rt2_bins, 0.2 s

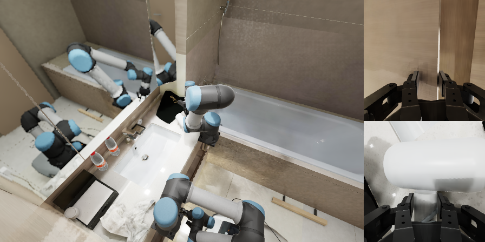R 208 -383 706, -14 33 -94, 82 -50 -30, 33. L 12 166 238, 86 -1 -51, 51 -1 86, 29. Camera -164 482 1742, 29 -59 -75, -89 -45 0

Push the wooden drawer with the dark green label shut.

0 128 127 122 128 128 127 255 137 128 128 128 128 128 168
